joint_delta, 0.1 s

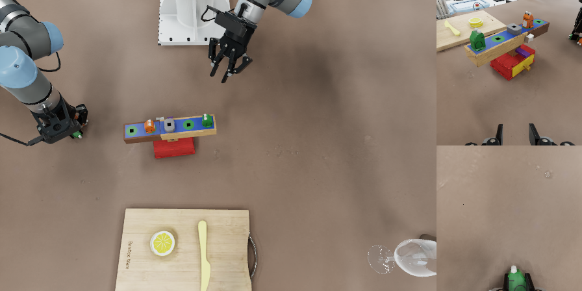R joints 41 -76 94 -70 117 29, 456 -362 18, 0 1 -100, 50 -87 -1, 24. L joints -6 -110 -103 -133 -62 -41, 317 64 88, 54 -42 -73, -61 -79 0, 38. Camera 848 10 803, -39 5 -92, 5 100 4

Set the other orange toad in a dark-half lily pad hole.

R514493543458509487476 L500500500500500500499
